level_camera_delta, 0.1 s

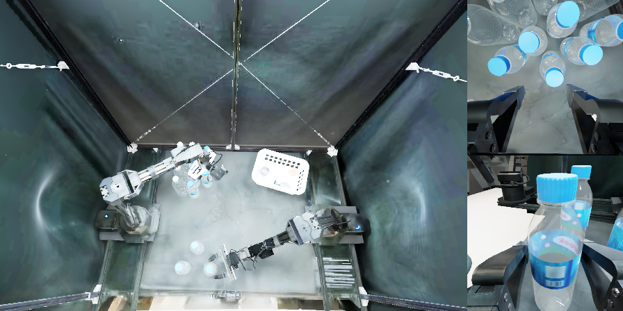R -90 1155 10, -94 1 -35, -35 -1 94, 51. L -122 1041 431, -1 100 -1, 57 1 82, 52. Camera 1252, 2 90 45, 100 -2 0

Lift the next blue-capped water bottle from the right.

R500497500500500500477 L507490476501493498506
